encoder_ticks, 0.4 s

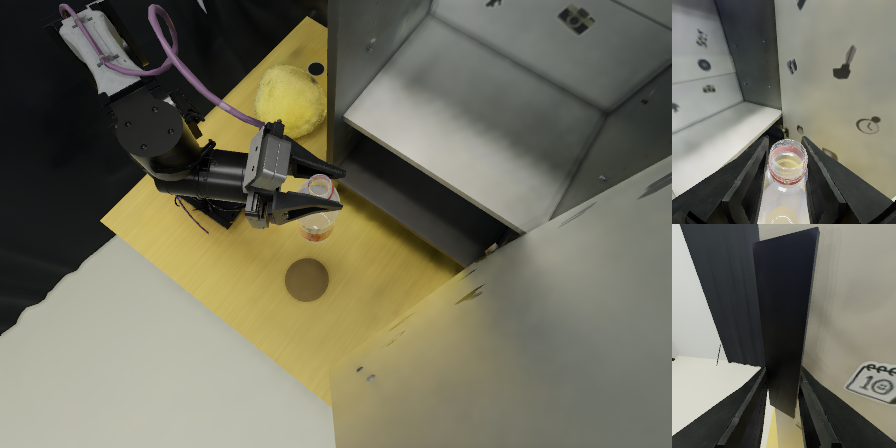R joints 140 61 77 -18 46 1, -157 -113 494, -8 100 -3, 100 8 1, 28. L joints -110 63 74 -15 -47 0, 10 59 472, 46 -89 -6, -89 -46 -6, 34. Camera -136 -29 867, 27 15 -95, 55 -84 3
3643,2743,2920,1842,2569,2064,28,799,2768,2888,1873,1512,2050,34

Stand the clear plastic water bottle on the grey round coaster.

3651,2742,2917,1861,2568,2051,0,623,2617,2569,2085,1582,2044,29
